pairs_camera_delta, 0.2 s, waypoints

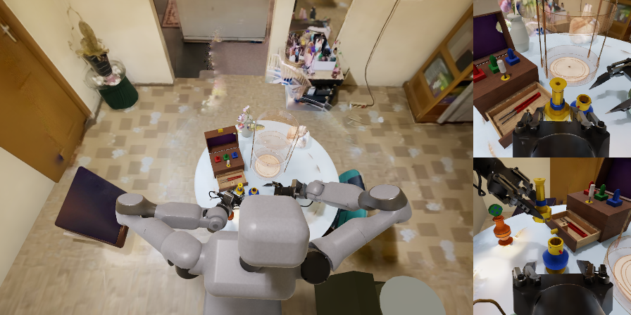R 140 190 1335, -81 11 57, 21 -86 47, 73. L 19 170 1295, 36 -30 88, 89 41 -22, 43. Camera 1331, 0 -48 -88

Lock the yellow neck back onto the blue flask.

R: position x=-22 y=+5 z=+18 rotation rx=-0.1 ry=+0.0 rz=+0.3 grip=+1 | L: position x=+0 y=+0 z=-1 rotation rx=+0.1 ry=-0.3 rz=-0.1 grip=-43
